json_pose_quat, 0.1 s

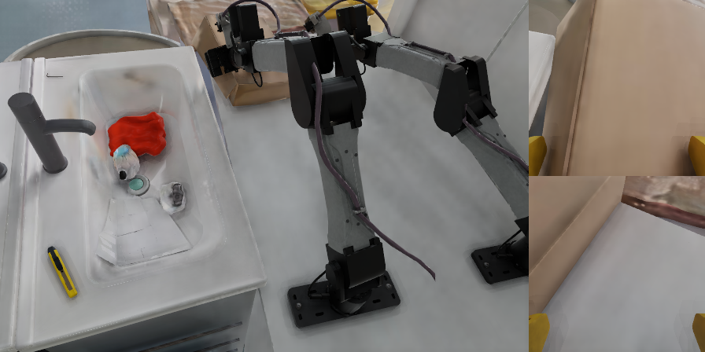R 672 71 40, 71 44 -55, 54 -84 2, 94. L 630 284 77, 81 4 -59, 17 -97 17, 94. Camera -169 448 670, 56 -21 -80, -23 -97 9
{"right": {"position": [0.672, 0.071, 0.040], "rotation": [0.125, -0.843, -0.255, -0.457], "gripper": 0.094}, "left": {"position": [0.630, 0.284, 0.077], "rotation": [0.037, 0.885, 0.112, 0.451], "gripper": 0.094}}

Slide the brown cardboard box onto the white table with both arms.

{"right": {"position": [0.657, 0.066, 0.040], "rotation": [0.124, -0.843, -0.250, -0.459]}, "left": {"position": [0.620, 0.266, 0.076], "rotation": [0.039, 0.884, 0.106, 0.454]}}
